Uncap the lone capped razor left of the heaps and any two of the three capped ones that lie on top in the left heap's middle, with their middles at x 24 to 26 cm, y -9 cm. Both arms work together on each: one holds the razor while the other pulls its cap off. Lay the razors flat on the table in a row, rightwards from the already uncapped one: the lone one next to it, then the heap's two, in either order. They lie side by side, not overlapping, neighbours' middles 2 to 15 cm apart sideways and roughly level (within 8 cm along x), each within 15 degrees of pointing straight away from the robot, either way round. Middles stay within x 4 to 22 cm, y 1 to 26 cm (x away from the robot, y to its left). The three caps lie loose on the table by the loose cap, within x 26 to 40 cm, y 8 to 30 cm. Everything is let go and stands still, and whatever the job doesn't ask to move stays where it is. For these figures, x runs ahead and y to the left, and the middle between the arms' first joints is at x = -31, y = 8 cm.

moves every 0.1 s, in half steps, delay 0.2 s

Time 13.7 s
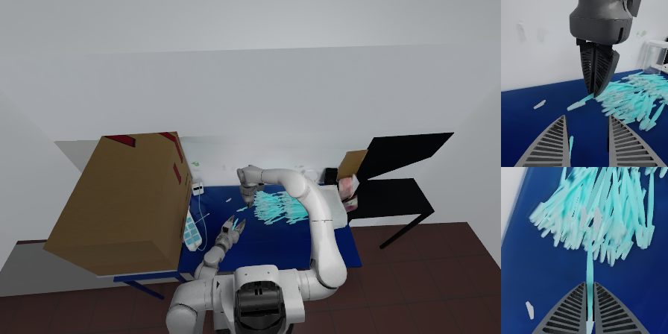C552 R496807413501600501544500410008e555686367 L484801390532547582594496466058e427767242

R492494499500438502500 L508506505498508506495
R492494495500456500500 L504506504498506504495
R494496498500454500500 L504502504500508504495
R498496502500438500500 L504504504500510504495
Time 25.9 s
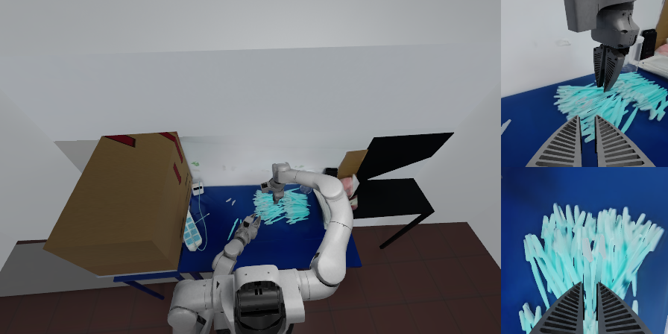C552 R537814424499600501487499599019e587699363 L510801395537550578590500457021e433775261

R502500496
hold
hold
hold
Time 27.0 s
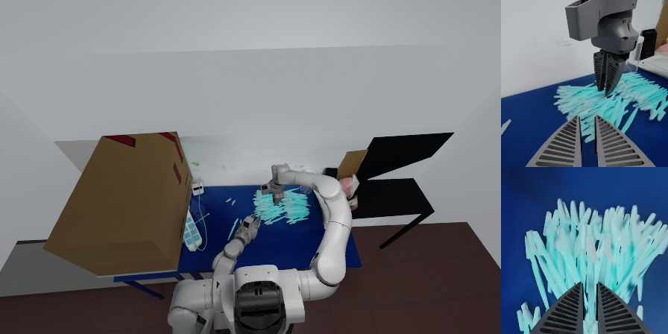C552 R537817423500600500482500598019e586701363 L510801395537550578590500457021e433775261

R500512502
R502512502
R502514504
R502510504
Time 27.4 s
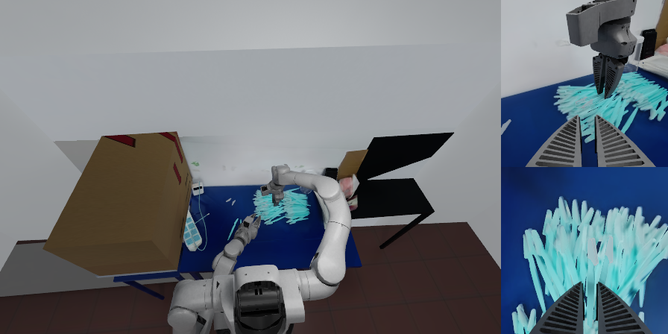C552 R537819423500600499479501598019e586702363 L510801395537550578590500457021e433775261

R500506502
hold
hold
hold
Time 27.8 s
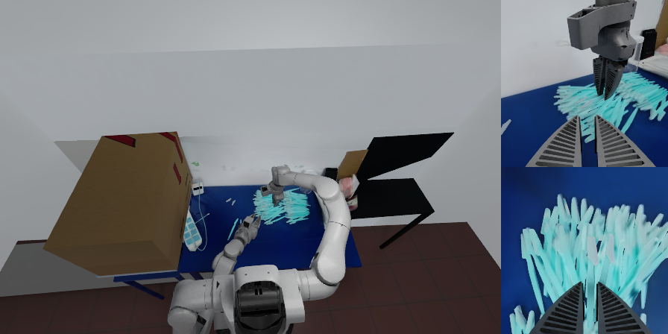C552 R537821423500600499479501598019e586703363 L510801395537550578590500457021e433775261

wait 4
R500498502500500500495
R500498502500500500495
R500500500500500500494
R500500498500500500495
R500500498500500500495
R500500500500500500495
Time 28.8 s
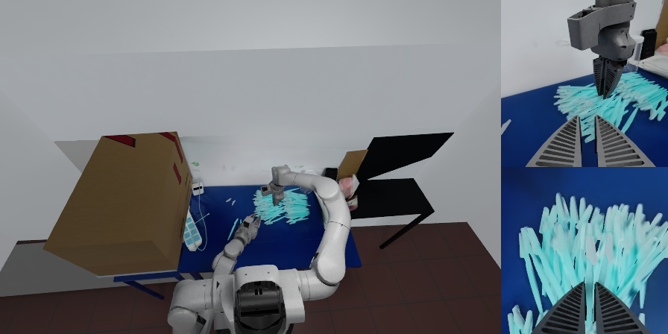C552 R537821423500600500479500598011e586703363 L510801395537550578590500457021e433775261

R500500500500500498495
R500500500500500498495
R502488500500500500507
R502478500
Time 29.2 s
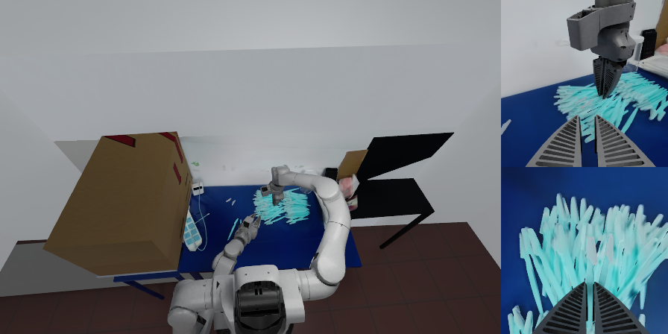C552 R537821423500600500479500598008e586703363 L510801395537550578590500457021e433775261

R490476495500486500500
R481480490500470500500
R471478488500462500500
R465476485500462500500
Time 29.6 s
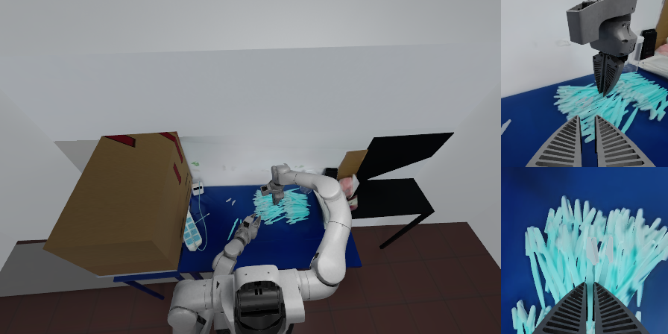C552 R537818423500600500473500596008e586701363 L510801395537550578590500457021e433775261

R463476485500462500500
R465476485500462500500
R467476485500462500500
R467478483500462500500
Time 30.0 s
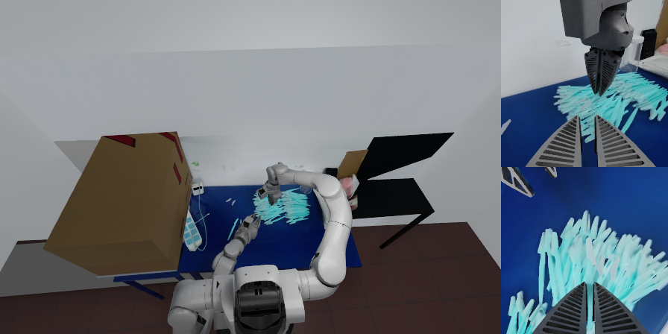C552 R531814420500600500449500586008e585697363 L510801395537550578590500457021e433775261

R469480484500462500500
R471480486500462500500
R473482486500464500500
R475482488500464500500
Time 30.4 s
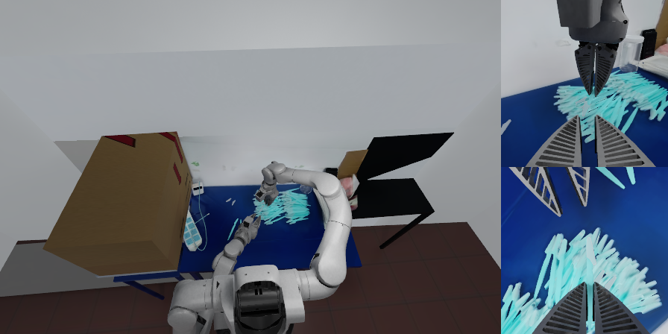C552 R525809418500600500428500570008e584694364 L510801395537550578590500457021e433775261

R477484490500462500500
R479484492500462500500
R486488495500478500500
R492492499500494500500e492488501
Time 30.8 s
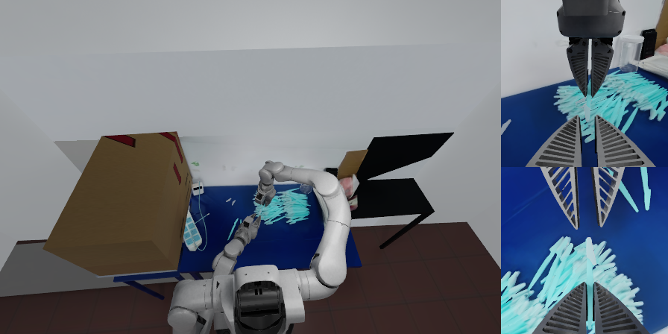C552 R521807415500600500413500549008e582693364 L510801395537550578590500457021e433775261

R494494504e492488501
R496496504
R496498502
hold
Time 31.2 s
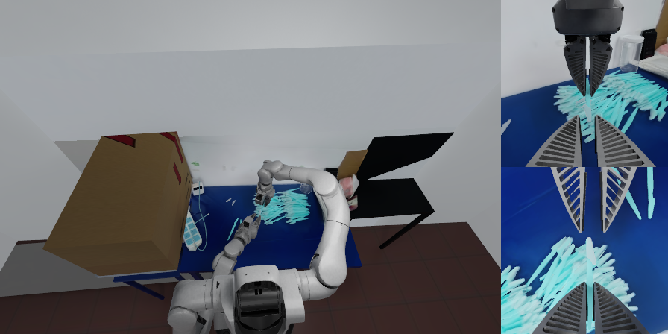C552 R520806415501600500410501544008e581691364 L510801395537550578590500457021e434776262

hold
L511512519500496500500
L521524540500492500500
L519518542500490500500
L514510533500490500500
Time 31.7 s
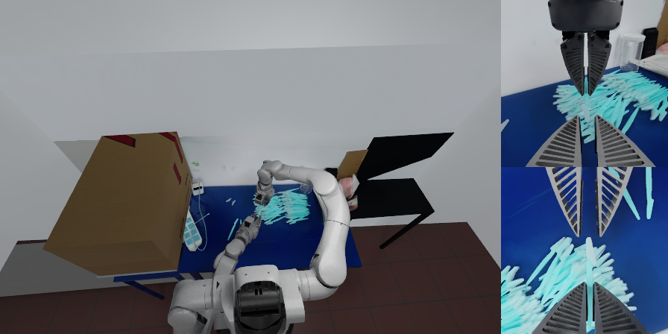C552 R519806415500600500410500544008e581691365 L511804397536550579591500458021e435776263

L507502519500494500495
Re496488500 L501498508500496500495
Re496488500 L498498502500498500494
R498496502 L498500500500500500494
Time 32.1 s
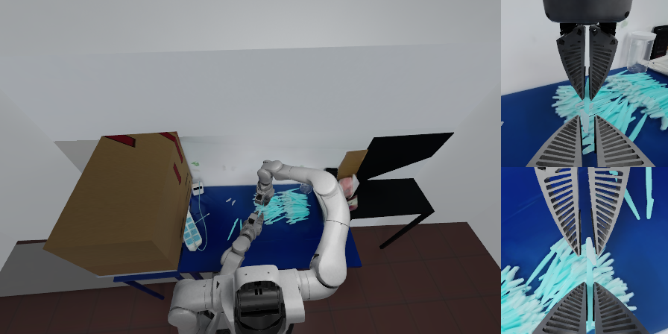C552 R519806415500600500410500544008e581691365 L514806402532550580593500463018e441777266

L498502500500500500494
L498502500500500500495
L498502500500500500495
L498502500500500500495
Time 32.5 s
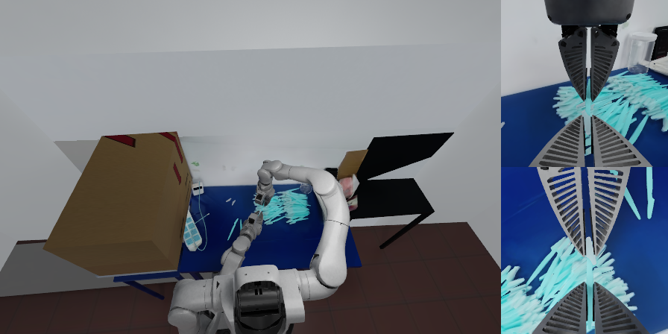C552 R519806415501600500410501544008e580690365 L514806402532550580593500463010e441777267

L500502498500500500495
L500502498498500500507
L495502484
L488502469
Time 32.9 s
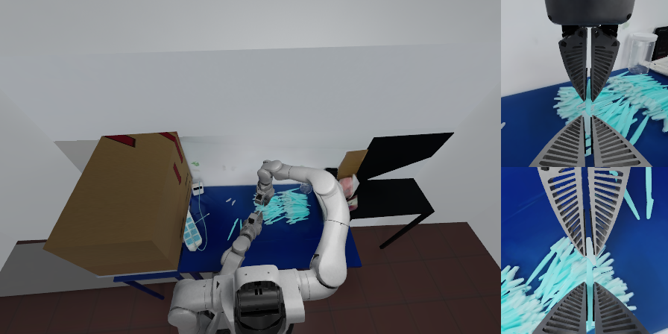C552 R519805415500600500410500544008e580690365 L513805402532550581593500463009e441777266

L478502448
L473502436
L482502452
L465500489
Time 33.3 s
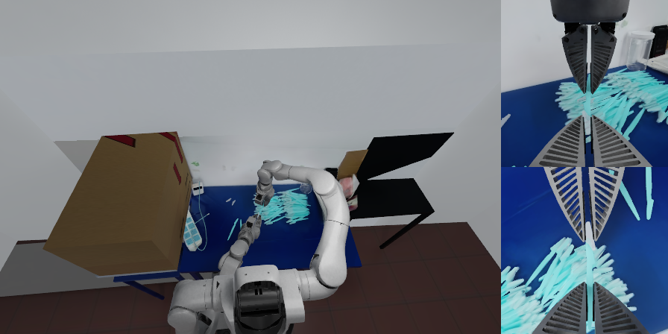C552 R519806415500600500410500544009e580690365 L511806395532551580593500463009e438776260

Re494486500 L438494517
Re494484500 L434492523
R498496504 L438496521
L438496523500500500500
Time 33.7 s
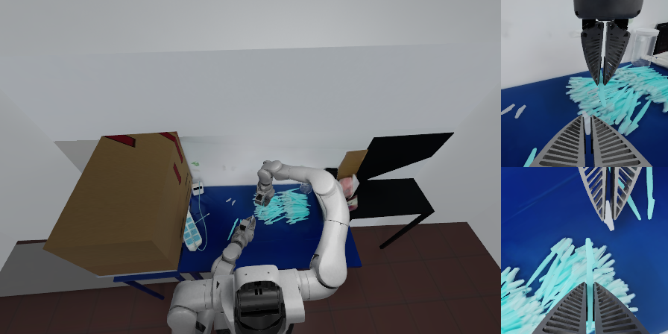C552 R519806415500600500410500544009e580689365 L501806394531551580593500464009e433774255

L463494515
R487506483500490500500 L466496523
R476512468500482500500 L453500535
R475514460500480500500 L445502540498500500500
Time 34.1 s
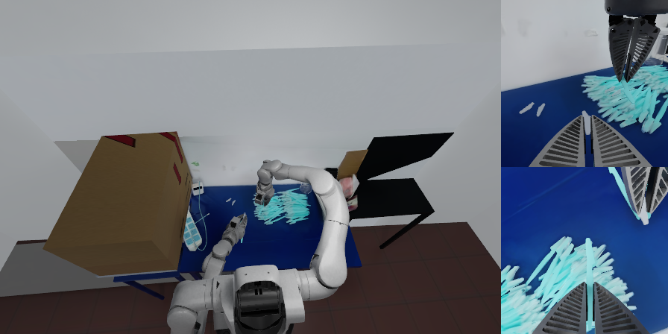C552 R519806415500600500410500543009e579688365 L490807398531551580593500464009e428773256

R469518454500480500500 L462506547
R462520445500480500500 L476512556
R460522443500480500500 L479512561
R477514466500488498500 L487500541
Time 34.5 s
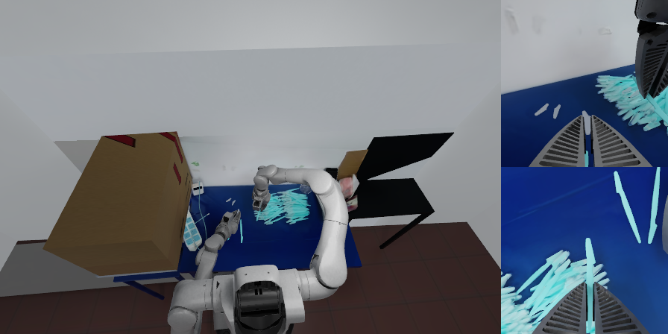C552 R512808406500600500405500530009e578687365 L480809405531552579593500464009e425773261

R475516466500488498500 L497504544502498500500
R465522455500482500500 L502514554
R460524447500480500500 L501512560
R460528449500480500500 L501514562
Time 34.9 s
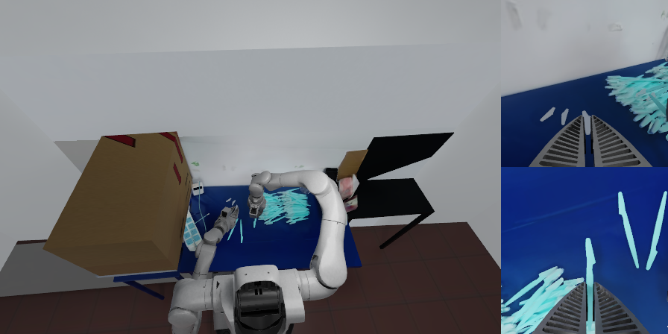C552 R506812398500600500402500520009e574687366 L478812414530553579593500464009e424774269

R458534449500476500500 L505520563500500500500
R469528458500480500500 L506516547
R471530460500478500500e482526505 L507516541
R471536462500474500500e478532504 L509526541
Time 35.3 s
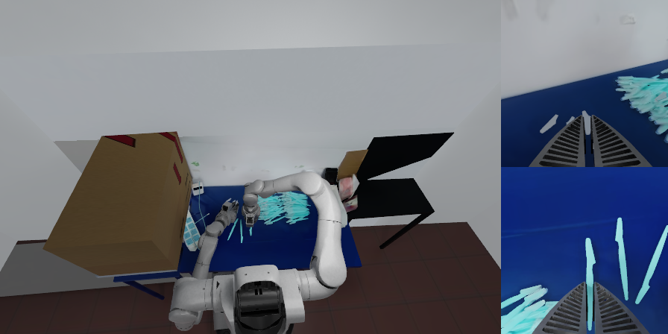C552 R499817389500600500400500505009e569689367 L477817425530554579594500465009e425775278

R482536467496484500500 L508522529
R493526483498494500500 L505512514
R498514498500498500514 L504504504500500500514
R502508500500500500511 L504502504500500500513
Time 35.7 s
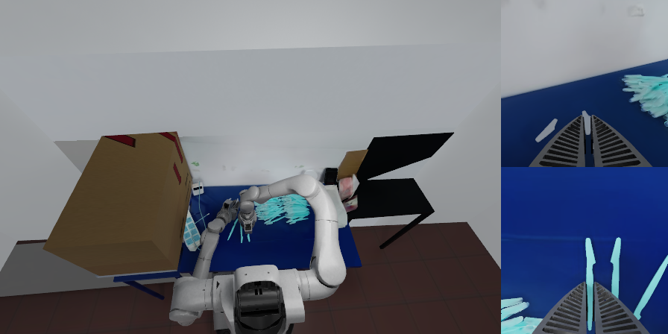C552 R495823383500600500400500493009e566693367 L478823430530553579594500465009e426775283

R504502502500500500506 L504494504500500500508
R504496500 L504490502
R504474500 L498468498
R504454500 L490450493
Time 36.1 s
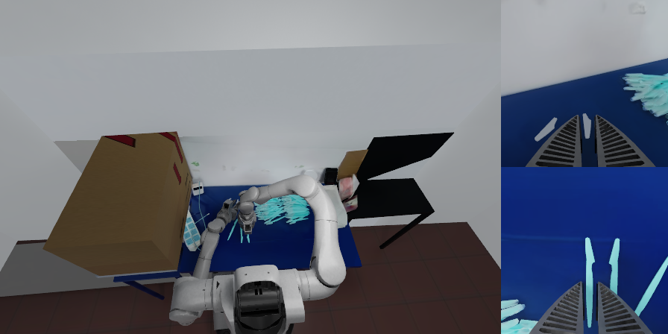C552 R494824383500600500400500492019e566694367 L478823431530554579594499465020e426775284

R521456520500518500500 L492454479
R539470539500534500500 L503468464502502500500
R552478554502538500500 L510470449
R558480555500534500500 L511466441
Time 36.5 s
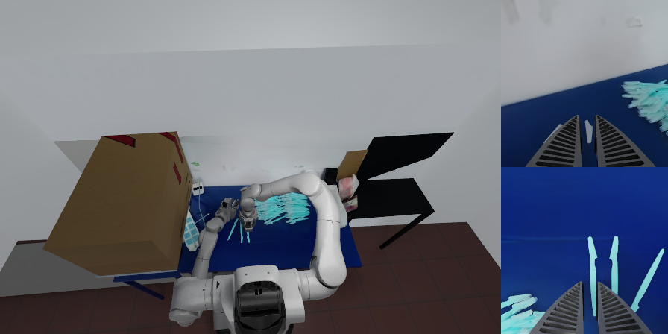C552 R497817385500600500400500499019e569690367 L477816428530553579594500465020e425775282

R547482544500526500500e541504493 L508472448500502498500
R547486546502530498500e537508493 L514474449
R548488550500534500500 L526474444
R539492537500526500500 L525480456500502500500
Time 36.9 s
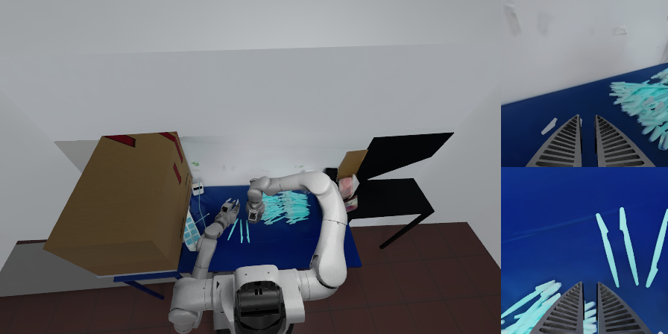C552 R506813394500600500402500521019e577689365 L478809418531552579593500464020e425775274

R541496541500528500500 L531486462
R551500546500536500500 L543486459500502500500
R541502537500526500500 L532488472
R540506533500528500500 L532492476
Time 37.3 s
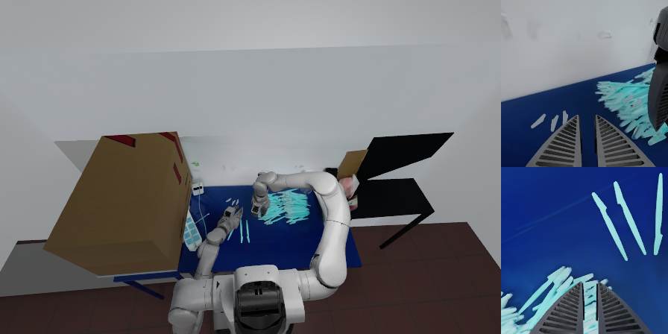C552 R514811402500600500408500540019e582690364 L485806409532552579593500462020e426775268

R545508538500536500500 L544492473502500502500
R555512546500542498500 L554490470502502500500
R553514544500542498500 L548490474
R547514540500542498500 L544490477502502500500
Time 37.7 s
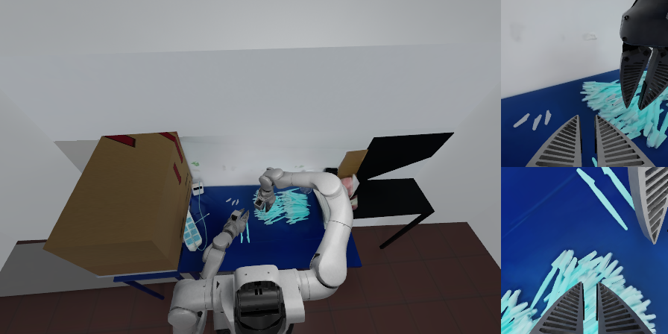C552 R522812410499600500420499559019e585692363 L494805403534552578592500461020e429775265

R540512533500540500500 L538492481
R524506522500526500500 L521494490
R519504519500522500500 L519494491
R517504519500526500500 L519494491502500498500
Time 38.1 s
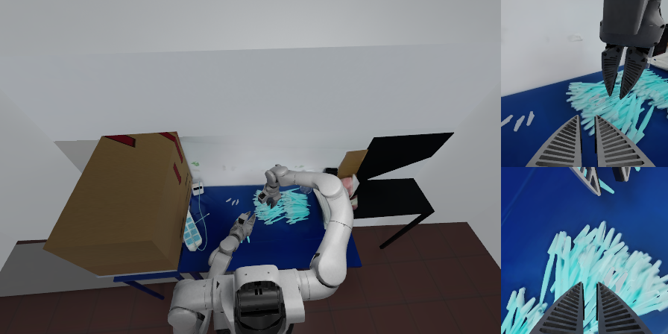C552 R530814417500600500438500578019e587695363 L502804399535552578591500459020e432776264

R519506517500526500500 L521494492
R511504511500516500500 L510494497
R509502511500516500500 L508494497
R509502511500518500500 L508494497502500500500
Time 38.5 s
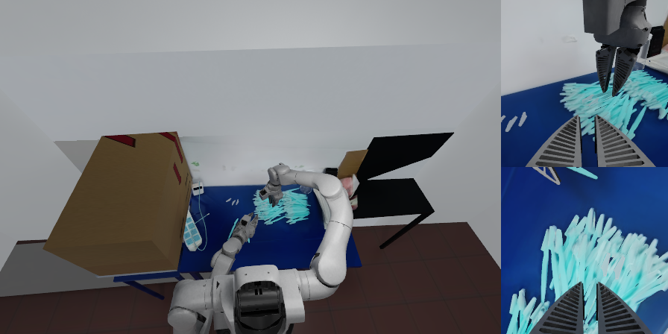C552 R533815420500600500451500587019e587696363 L506803397536551578591499459020e433776263

R509502511502518500500 L510494497
R507502511502518500500 L508494499
R506502506500514500500 L506494498
R506502506500520500500 L506494500502502500500
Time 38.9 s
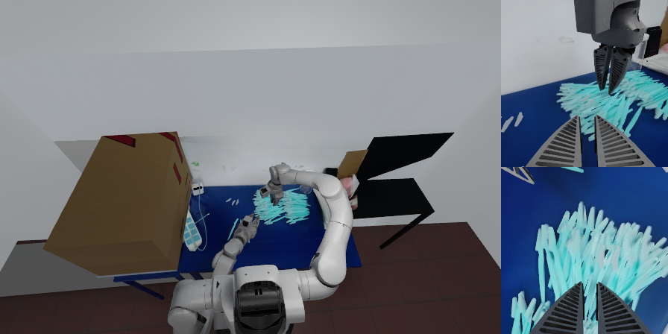C552 R535815422500600500461500592019e587697363 L508803396536551578591499458020e434776262

R505502508500528500500 L506494498
R507502509500526500500 L508494499
R504502504500514500500 L506494500
L500494502
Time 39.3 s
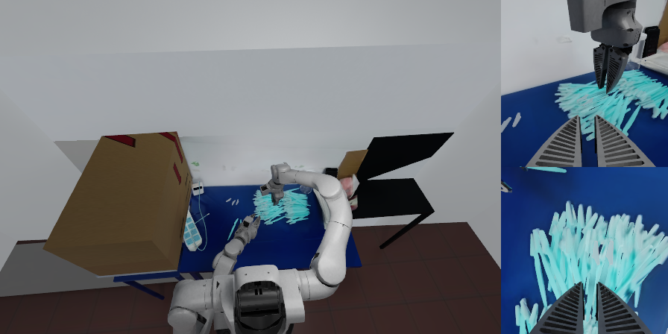C552 R536816423499600500475500597019e586698363 L509803395537551578590500457020e434776262

L500494504
L500494504
L500494504
L500494504
L500496502
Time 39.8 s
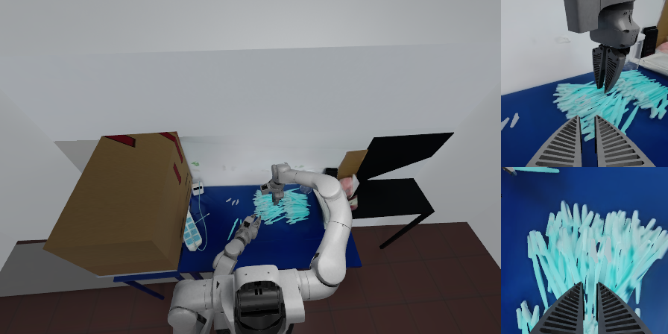C552 R537816423499600499479500598019e586699363 L510803395537551578590500457020e434776262

hold
hold
hold
hold
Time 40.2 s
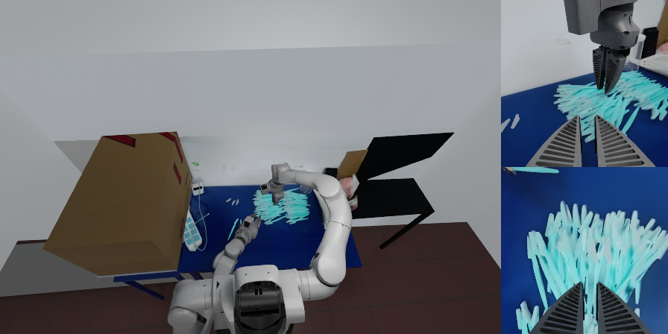C552 R536816423499600500479500598019e586699363 L510803395537550578590500457020e434776262

R500510502500502498500
R500518504500504498500
R498522500500506500500
R498518498
R500514498500504500500
R498510500
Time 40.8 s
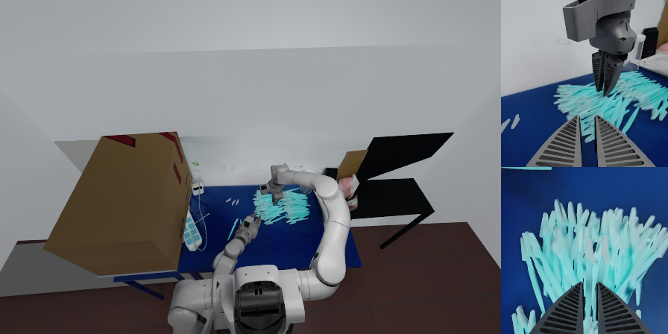C552 R536819424500600500482500598019e584701363 L510803395537550578590500457020e434776262

R498510500
R498512498
R498514498
R498508498
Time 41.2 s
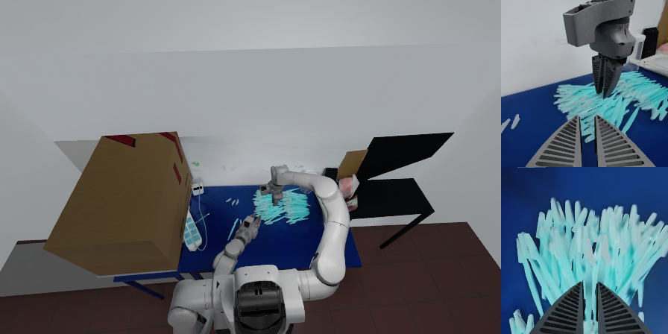C552 R536821424500600500484500599019e584702364 L510803395537550578590500457020e434776262

R498504500
hold
hold
R496500498
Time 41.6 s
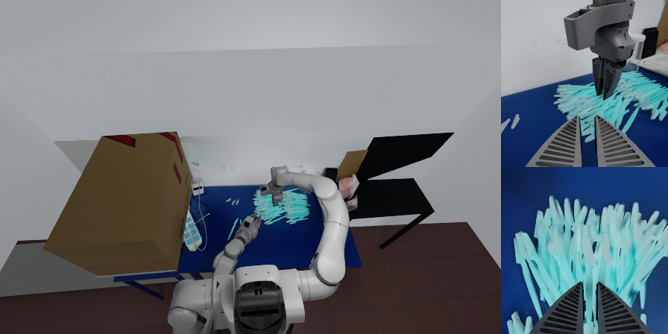C552 R537822424500600500484500599019e584703364 L510803395537550578590500457020e434776262

R496500498
hold
hold
hold
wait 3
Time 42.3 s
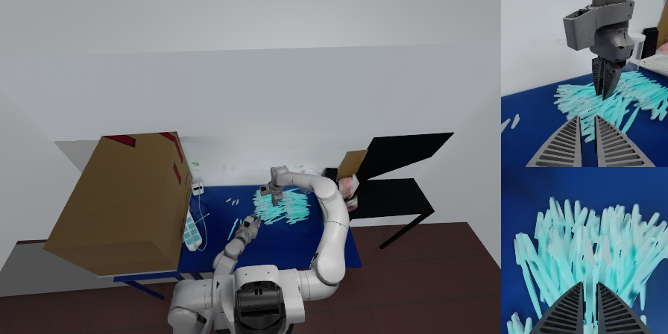C552 R536822424500600500484500599019e584703364 L510803395537550578590500457020e434776262

R500500500500500500495
R500500500500500500495
R500500500500500500494
R500500500500500500495
R500500500500500500495
R500500500500500500495
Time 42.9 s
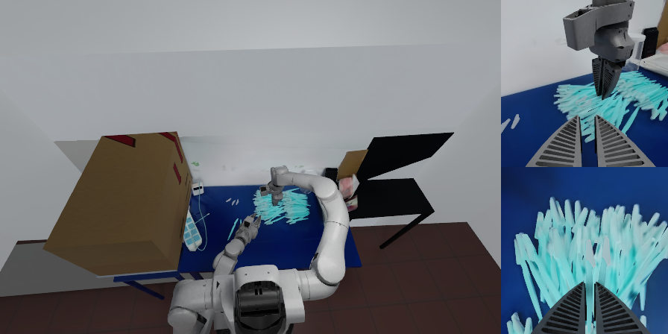C552 R536822424500600500484500599011e584703364 L510803395537550578590500457020e434776262

R500500500500500500495
R500500500500500500495
R500490500500500500507
R500478500
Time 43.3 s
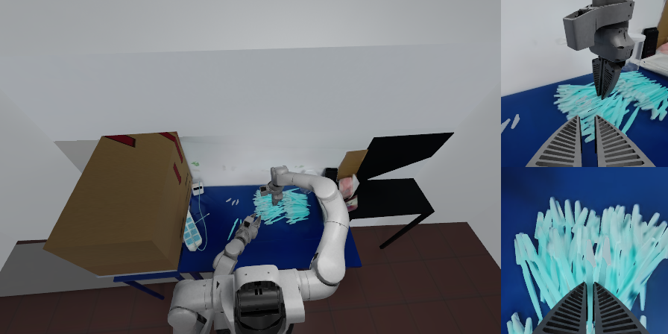C552 R536822424500600500484500599008e584703364 L510803395537550578590500457020e434776262

R494474500500486500500
R486478495500470498500
R479480488500462498500
R473478486500462500500
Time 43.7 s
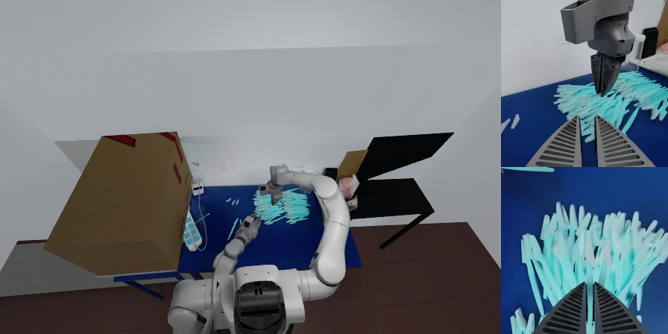C552 R535819423500600500477500597008e584701364 L510803395537550578590500457020e434776262

R473478486500462500500
R475478484500462500500
R477478486500462500500
R479480486500462498500
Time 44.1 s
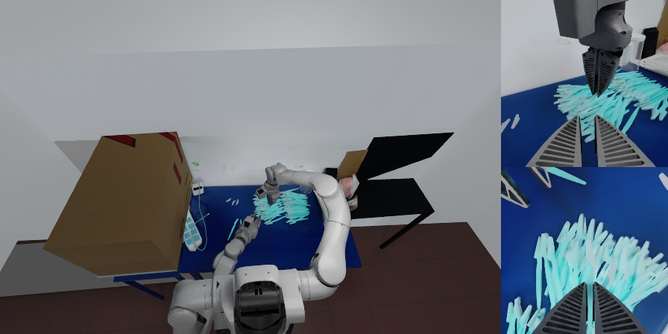C552 R529815420500600500451500587008e584697364 L510803395537550578590500457020e434776262

R479482486500462498500
R477482486500460500500
R481482489500462500500
R483484489500462498500
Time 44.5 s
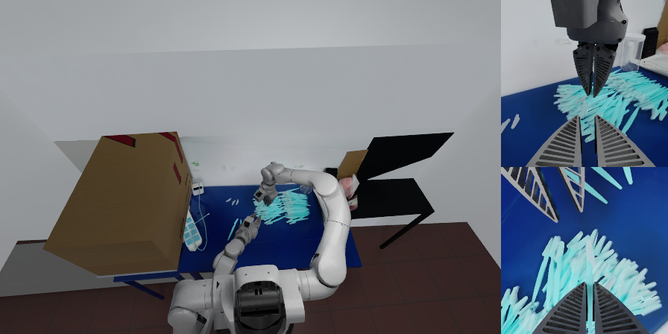C552 R524810418500600500429500571008e583694364 L510803395537550578590500457020e434776262

R487486491500462498500
R488488493500462498500
R496492498500478500500
hold
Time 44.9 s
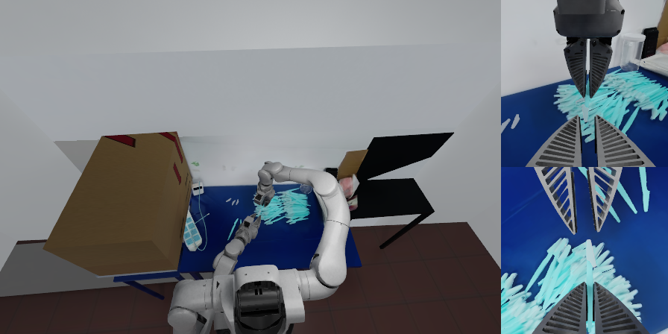C552 R519808415500600500413500549008e581692364 L510803395537550578590500457020e434776262

R504498506
R504498506
R504500504
R504500502
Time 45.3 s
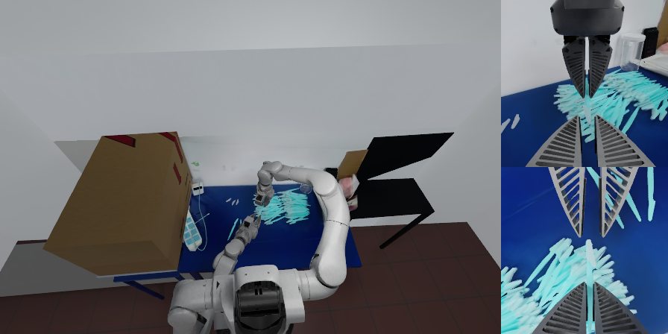C552 R519807414500600500410500543008e581692365 L510803395537550578590500457020e434776262

R504500502
hold
hold
hold
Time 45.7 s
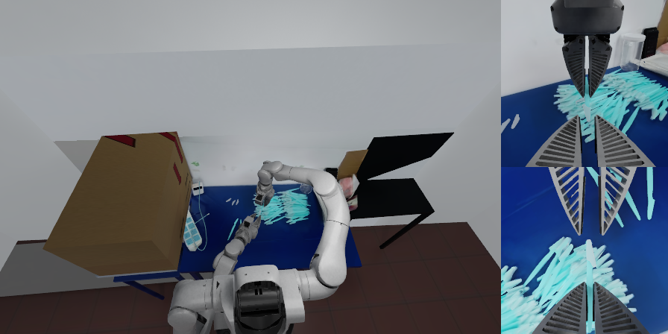C552 R519807415500600500410500543008e581692365 L510803395537550578590500457020e434776263

hold
L510512521500496500500
L521524542500492500500
L521520542500490500500
L514512533500490500500
Re492490501 L507504519500494500495
Re492490501 L503500508500498500495
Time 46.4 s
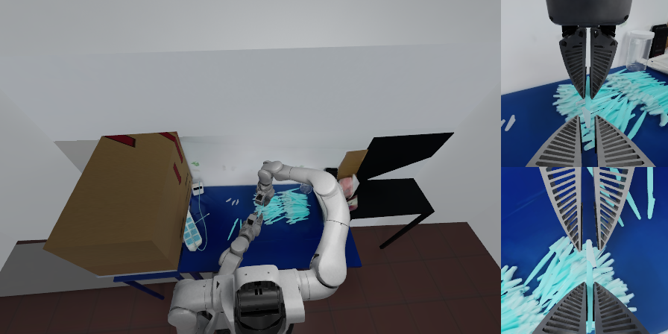C552 R519807415500600500410500543008e581692365 L513806401533551580593500462020e439777266

R494496500 L500500504502500500494
L500502502500500500494
L500504500500500500494
L498504500500500500495
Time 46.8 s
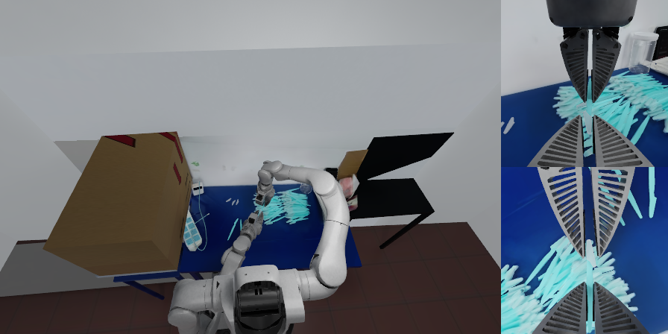C552 R520807415500600500410500543008e580691365 L514806403532550581593500464013e441778267

L498504500500500500495
L498504500498500500495
L500504498498500500495
L500504498500500500507
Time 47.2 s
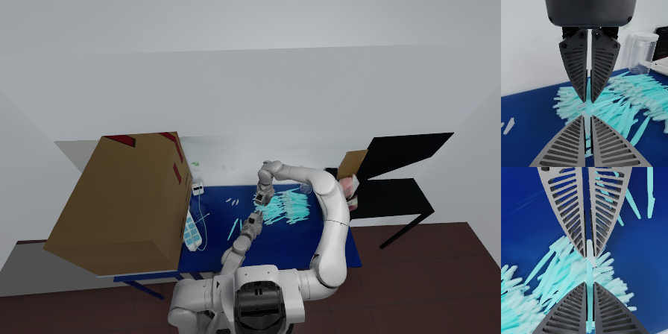C552 R519807415500600500410500543008e580690365 L514806403532550581593500464009e441778267

L493502485
L486502471
L478502448
R502500504 L473502434
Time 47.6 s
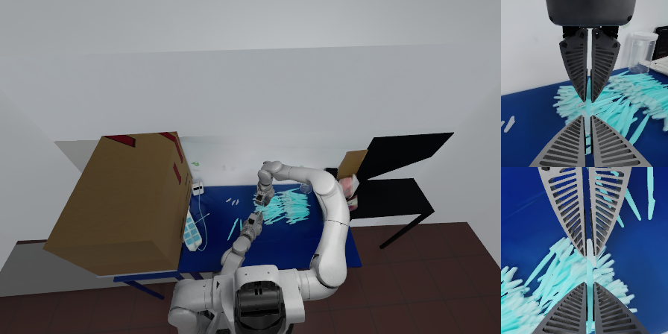C552 R519807415500600500410500543008e580690365 L513806401532550581593500464009e440777265

R502500504 L480502452
R502500504 L463498489
Re492488501 L442494518500498500500
Re490486501 L440492521
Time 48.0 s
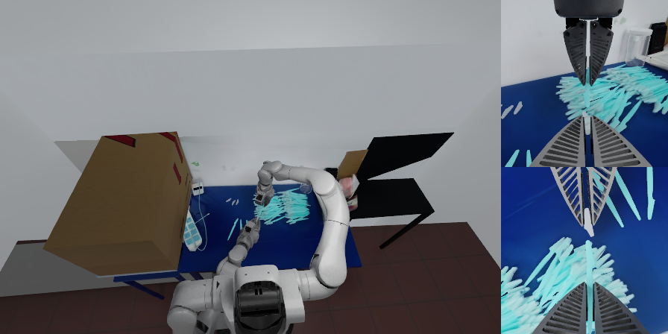C552 R519807415500600500410500543009e580690365 L508808392531551580593500464009e436774255

R498498502 L440492523
L440492525
L467492516
R493506483500492500500 L470494522500502500500
